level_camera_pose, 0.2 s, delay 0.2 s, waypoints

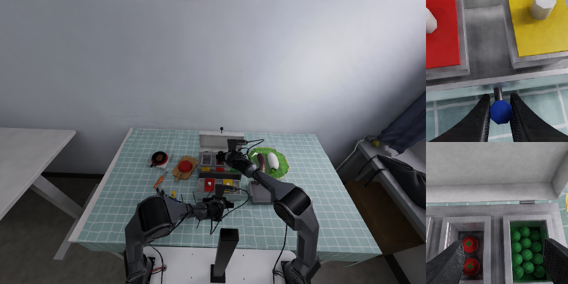R 102 694 574, 2 74 68, 100 1 -4, 70. L 50 817 392, 10 81 58, 98 0 -17, 17. Camera 865, 2 71 70, 100 -2 0
R526673393502574568600501496070 L513704348510581558598500483017

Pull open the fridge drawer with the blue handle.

R511675391503570571600500495071 L513705345511581557598500481002
